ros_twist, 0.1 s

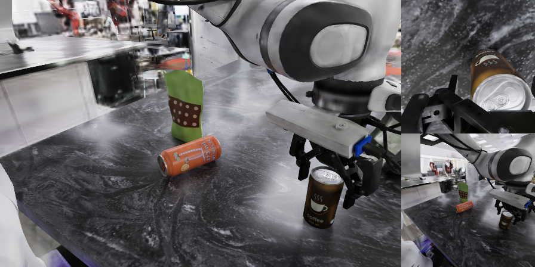R 440 -278 68, 0 0 -100, 28 96 0, 87. Camera 18 -372 390, 66 60 -46, 66 -75 -4

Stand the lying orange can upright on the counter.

twist: {linear: {x: 0.001, y: 0.014, z: 0.126}, angular: {x: 0.00, y: 0.00, z: 0.00}}
gripper: {position: 0.087}
